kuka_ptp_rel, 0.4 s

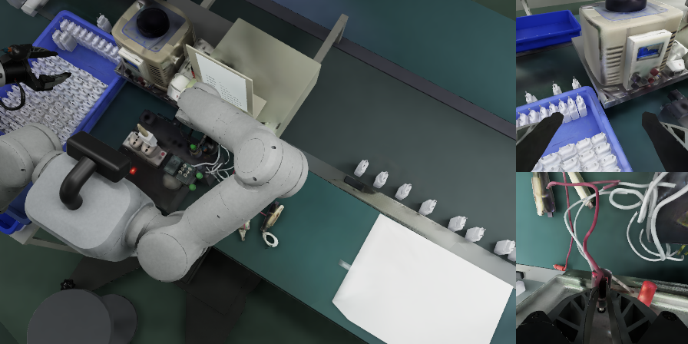R joints -141 66 135 -120 5 -10 68, 335 -135 188, 14 -29 -95, 1 96 -29, 11. L joints 133 -64 -166 -130 -17 49 -80, 257 399 283, 74 -31 -60, -39 -92 -1, 82. Camera 16 -393 1364, 23 13 -96, 51 -86 0

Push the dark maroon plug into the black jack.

R: PTP_REL {A1 -0.20, A2 0.12, A3 -0.14, A4 1.05, A5 -0.20, A6 -0.72, A7 -0.14}
R: GRIP(0.0)
